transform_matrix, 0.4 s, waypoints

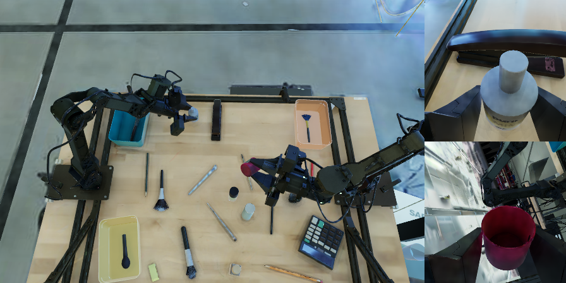R -44 -75 328, 34 94 0, -36 13 -92, 37. L 261 112 66, 12 -81 -57, -99 -14 0, 37. Camera -297 22 1046, 41 1 -91, 2 -100 0
right matrix: 0.869 -0.363 0.335 -0.044 -0.309 0.131 0.942 -0.075 -0.386 -0.923 0.002 0.328; gripper: 0.037
left matrix: 0.083 -0.990 0.116 0.261 -0.568 -0.143 -0.811 0.112 0.819 0.001 -0.574 0.066; gripper: 0.037

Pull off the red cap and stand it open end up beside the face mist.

right matrix: 0.870 -0.362 0.335 -0.044 -0.309 0.130 0.942 -0.075 -0.385 -0.923 0.001 0.328; gripper: 0.000
left matrix: 0.085 -0.990 0.115 0.261 -0.569 -0.143 -0.810 0.112 0.818 0.003 -0.575 0.031; gripper: 0.000
